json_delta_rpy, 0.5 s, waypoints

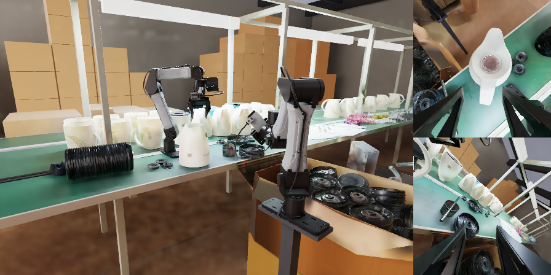R 220 -42 191, 43 90 -1, 65 -30 70, 52. L 72 208 229, -33 -45 -83, -76 65 -5, 66. Camera -612 -791 418, 57 78 -24, 81 -59 0

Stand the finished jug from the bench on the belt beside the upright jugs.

{"right": {"position": {"x": 0.9, "y": -0.1, "z": 0.3}, "rotation": {"roll": -0.5, "pitch": -0.5, "yaw": -0.2}, "grip": 0.54}, "left": {"position": {"x": -3.7, "y": 5.7, "z": -46.2}, "rotation": {"roll": 4.9, "pitch": 0.4, "yaw": -9.2}, "grip": 0.68}}
